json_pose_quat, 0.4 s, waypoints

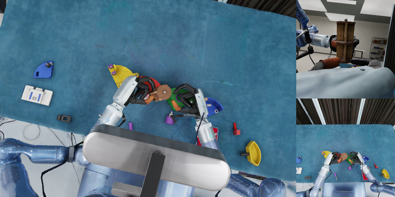R 405 -49 209, -7 97 24, 99 4 12, 21, tips 3 102 109, -8 121 133, -13 79 74, -29 85 66, -47 88 59. L 398 11 238, 8 -99 -6, 99 7 13, 3, tips -4 106 103, 14 114 130, 23 76 92, 36 81 76, 55 87 71. Camera 216 -5 1103, 18 4 -98, 23 -97 0
{"right": {"position": [0.405, -0.049, 0.209], "rotation": [0.541, -0.391, -0.475, -0.573], "gripper": 0.021, "thumb": [0.003, 0.102, 0.109], "index": [-0.008, 0.121, 0.133], "middle": [-0.013, 0.079, 0.074], "ring": [-0.029, 0.085, 0.066], "little": [-0.047, 0.088, 0.059]}, "left": {"position": [0.398, 0.011, 0.238], "rotation": [0.532, 0.528, 0.502, -0.431], "gripper": 0.003, "thumb": [-0.004, 0.106, 0.103], "index": [0.014, 0.114, 0.130], "middle": [0.023, 0.076, 0.092], "ring": [0.036, 0.081, 0.076], "little": [0.055, 0.087, 0.071]}}

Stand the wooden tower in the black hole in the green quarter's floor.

{"right": {"position": [0.401, -0.007, 0.221], "rotation": [0.542, -0.380, -0.481, -0.575], "gripper": 0.019}, "left": {"position": [0.398, 0.010, 0.239], "rotation": [0.533, 0.528, 0.502, -0.431], "gripper": 0.000, "middle": [0.023, 0.076, 0.091]}}
